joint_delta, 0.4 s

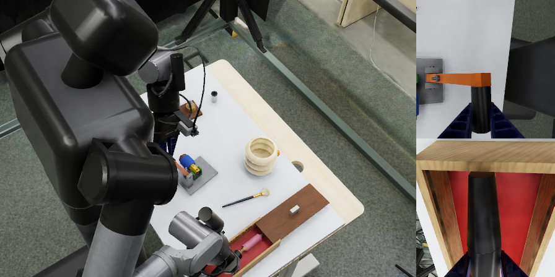R joints 28 -23 15 -120 -3 59 102, 189 -281 55, 28 -8 -96, -8 99 -11, 29. L joints -27 41 -41 -118 67 83 107, 188 38 184, -24 -48 -84, -93 -14 35, 18. Camera -134 -641 1369, 32 47 -83, 83 -56 0

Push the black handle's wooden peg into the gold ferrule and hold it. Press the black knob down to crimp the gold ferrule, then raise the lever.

R378415603461436589339471 L411481538650567519586482
